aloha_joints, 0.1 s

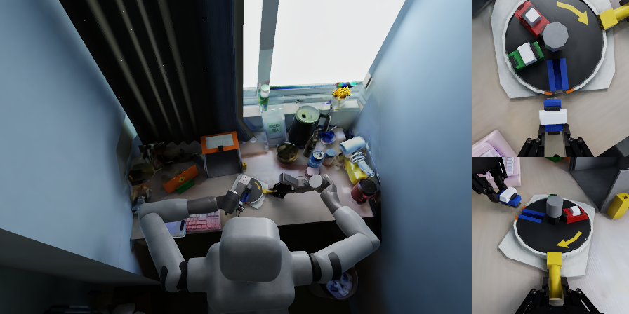R joints 32 53 -52 -77 29 -3 58, 429 -161 20, 13 80 -58, 99 -15 0, 16. L joints -67 30 90 -112 -135 38 74, 346 24 46, 23 -15 -96, -53 -85 0, 23. Camera -105 27 1335, 50 -1 -87, -5 -100 -2
[-1.165, 0.518, 1.575, -1.957, -2.350, 0.656, 1.297, 0.33, 0.560, 0.926, -0.901, -1.345, 0.505, -0.048, 1.004, 0.22]

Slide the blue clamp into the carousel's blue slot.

[-1.175, 0.444, 1.607, -1.919, -2.413, 0.529, 1.356, 0.18, 0.560, 0.926, -0.901, -1.345, 0.505, -0.048, 1.004, 0.00]
